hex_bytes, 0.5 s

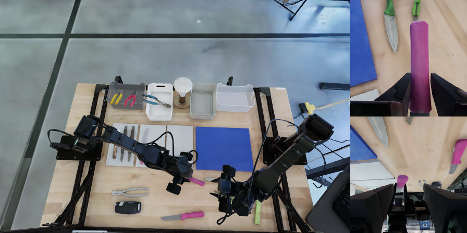R 159 918 101, -68 72 14, -20 0 -98, 46. L 62 947 143, 62 75 -24, -37 1 -93, 20. Camera 1024, 0 90 43, 100 0 0

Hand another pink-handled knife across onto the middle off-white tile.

8059C38817427F97506B855B6F65D75057F7B68FFF
